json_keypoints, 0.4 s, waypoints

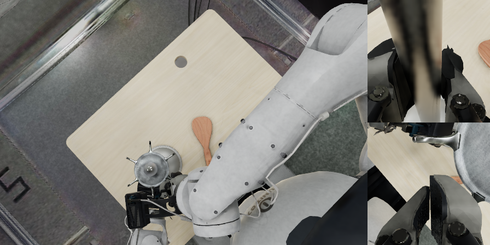R 262 130 390, 19 29 -94, 82 -57 0, 0. L 343 114 183, 65 -74 -17, -76 -65 -5, 16. Camera 298 52 1082, 9 -9 -99, -69 -72 0
{"right": {"points": [238.8, 95.4, 502.2, 253.9, 135.5, 389.7, 270.3, 124.1, 389.6]}, "left": {"points": [265.5, 203.2, 204.3, 329.7, 102.6, 182.5, 356.7, 125.8, 184.2]}}

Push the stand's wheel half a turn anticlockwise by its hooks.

{"right": {"points": [273.7, 33.9, 502.4, 279.0, 76.4, 389.9, 297.7, 69.2, 389.8]}, "left": {"points": [265.6, 203.0, 205.0, 335.6, 107.6, 182.9, 350.8, 120.6, 183.9]}}
